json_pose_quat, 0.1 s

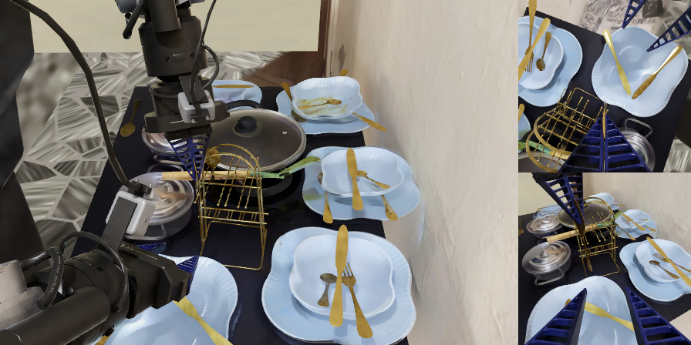R 309 -143 185, 40 82 -41, 90 -44 0, 51. L 324 -13 220, 13 -38 -91, -95 -32 0, 4. Camera 416 -605 692, 1 78 -62, 100 -1 0
{"right": {"position": [0.309, -0.143, 0.185], "rotation": [0.288, -0.713, -0.446, -0.459], "gripper": 0.051}, "left": {"position": [0.324, -0.013, 0.220], "rotation": [0.120, 0.796, -0.569, 0.168], "gripper": 0.004}}

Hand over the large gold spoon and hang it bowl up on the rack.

{"right": {"rotation": [0.287, -0.713, -0.447, -0.458], "gripper": 0.052}, "left": {"position": [0.325, -0.008, 0.219], "rotation": [0.112, 0.825, -0.527, 0.174], "gripper": 0.000}}
